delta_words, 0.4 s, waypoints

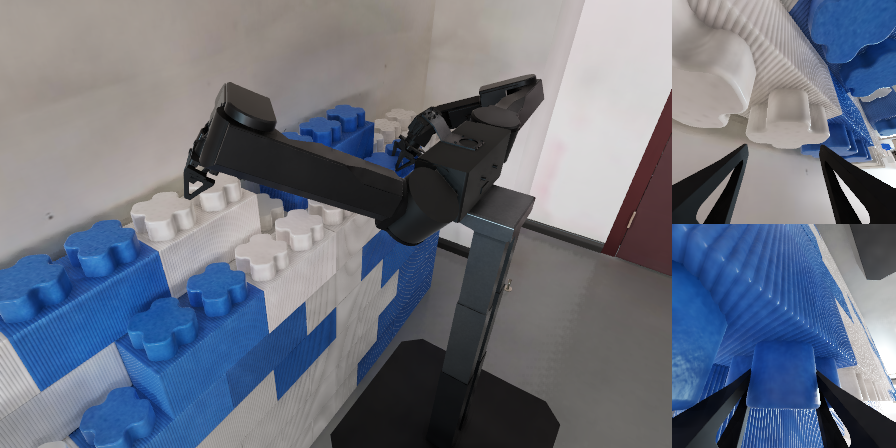R 210 702 1398, -56 82 -9, 16 0 -99, 55. L -331 495 875, -53 84 -8, 16 1 -99, 72. Camera 1640, 0 56 83, 100 0 0

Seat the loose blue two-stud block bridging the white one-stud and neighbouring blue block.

R left 2 down 9 ccw 1 tipright 1 close 15 L right 0 open 1
